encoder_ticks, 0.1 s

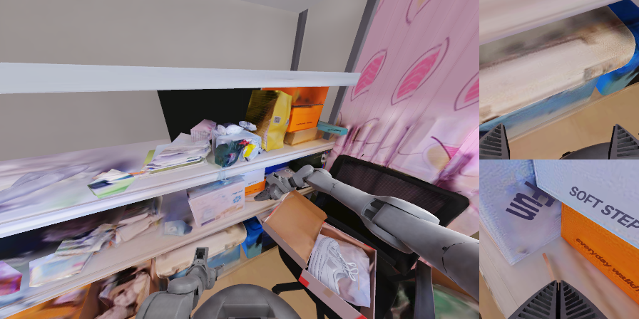R joints -3 -35 -53 -58 20 -12 59, 632 -73 273, 20 70 -69, 96 -28 0, 1. L joints 91 -4 9 -138 3 66 7, 328 169 153, 53 0 -85, -1 -100 0, 119. Base. Camera 41 26 891, 87 0 -50, 0 -100 0
2010,1647,1444,1386,2270,1916,2722,1,3078,2005,2156,478,2086,2798,2128,119,0,0,2048

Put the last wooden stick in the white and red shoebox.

2006,1637,1448,1360,2273,1896,2714,0,3078,2005,2156,478,2086,2798,2128,119,0,0,2048
